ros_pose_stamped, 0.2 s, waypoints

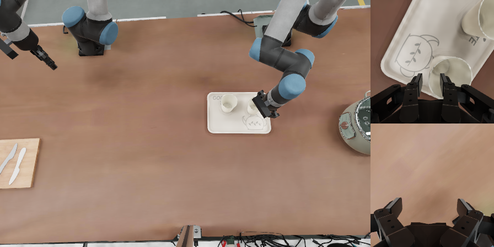R 330 -531 326, 2 -2 -100, -67 -75 0, 85. L 474 359 97, -13 -6 -99, -87 -47 14, 30. Camera 864 36 1053, -33 -3 -94, 2 100 -4
right_pose: {position: {x: 0.3301, y: -0.5306, z: 0.3262}, orientation: {x: 0.934, y: -0.356, z: 0.011, w: 0.005}}
right_gripper: {position: 0.0849}
left_pose: {position: {x: 0.4739, y: 0.3595, z: 0.0968}, orientation: {x: 0.856, y: -0.512, z: -0.037, w: 0.060}}
left_gripper: {position: 0.0300}

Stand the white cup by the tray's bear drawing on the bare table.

right_pose: {position: {x: 0.3300, y: -0.5305, z: 0.3260}, orientation: {x: 0.934, y: -0.356, z: 0.011, w: 0.005}}
left_pose: {position: {x: 0.4728, y: 0.3585, z: 0.0750}, orientation: {x: 0.856, y: -0.512, z: -0.038, w: 0.060}}
left_gripper: {position: 0.0299}
